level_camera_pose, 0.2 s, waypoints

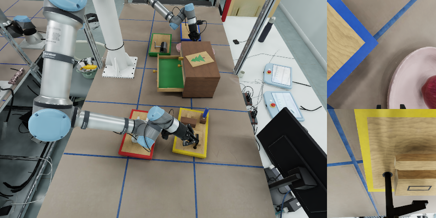R 189 865 392, 73 67 -13, 19 -1 98, 12. L 319 944 1428, 30 89 -34, 60 -46 -65, 30. Camera 1006, 1 82 57, 100 -1 0
R547716348573567487519499598012 L580736607530589466560454435030

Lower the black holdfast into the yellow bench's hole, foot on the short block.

R547718348573567487519499598000
